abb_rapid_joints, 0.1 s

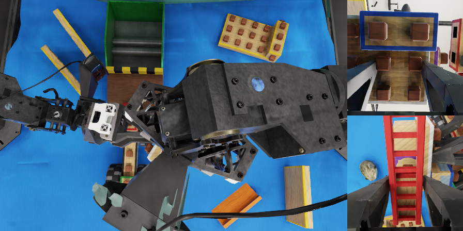R joints 11 25 -46 0 108 -49, -85 -9 294, -1 6 -100, 51 86 4, 31. L joints -8 -3 54 1 -50 -91, -65 38 209, -15 -99 -3, 1 -3 100, 45. Camera -134 11 681, 21 -2 -98, 1 -100 2
T_ROB_R: MoveAbsJ [10.7,25.0,-45.9,0.2,107.9,-49.1], vmax, fine, tool0;
T_ROB_R: g_MoveTo 30.6;
T_ROB_L: MoveAbsJ [-7.9,-2.9,54.3,0.8,-49.9,-91.4], vmax, fine, tool0;
T_ROB_L: g_MoveTo 45.1;

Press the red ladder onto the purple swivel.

T_ROB_R: MoveAbsJ [10.7,24.0,-45.6,0.6,107.3,-49.4], vmax, fine, tool0;
T_ROB_R: g_MoveTo 17.4;
T_ROB_L: MoveAbsJ [-7.6,-1.3,53.4,0.3,-51.2,-90.7], vmax, fine, tool0;
T_ROB_L: g_MoveTo 30.6;
